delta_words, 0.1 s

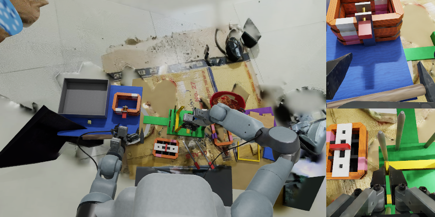R 123 1381 367, -55 83 0, 10 7 99, 5. L -162 1287 348, 17 60 78, 98 -2 -20, 101. Camera 1518, 1 95 33, 100 -1 0

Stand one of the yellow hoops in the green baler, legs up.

R left 1 down 4 away 1 tipaway 0 close 5
